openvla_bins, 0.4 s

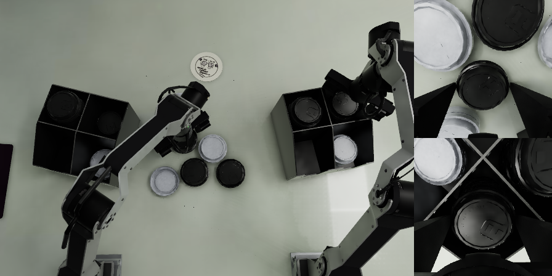R 352 -85 768, 0 25 97, -82 -56 14, 82. L -68 3 862, 0 24 97, -82 55 -14, 87. Camera 856, 1 -23 -97

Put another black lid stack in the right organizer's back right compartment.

128 128 127 129 128 128 255 128 129 129 128 128 128 206
